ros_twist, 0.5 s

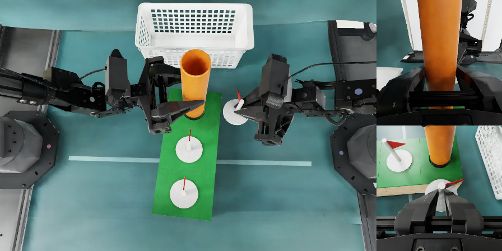R 71 -100 150, 14 72 -68, 98 -18 1, 8. L 87 -4 216, 11 -99 8, -99 -11 -1, 46. Camera -129 4 690, 29 2 -96, 2 -100 -1

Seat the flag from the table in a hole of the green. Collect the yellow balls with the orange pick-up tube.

right_twist: {linear: {x: 0.000, y: 0.000, z: 0.000}, angular: {x: 0.00, y: 0.00, z: 0.00}}
right_gripper: {position: 0.000}
left_twist: {linear: {x: -0.001, y: -0.004, z: 0.003}, angular: {x: -0.11, y: -0.02, z: 0.00}}
left_gripper: {position: 0.000}
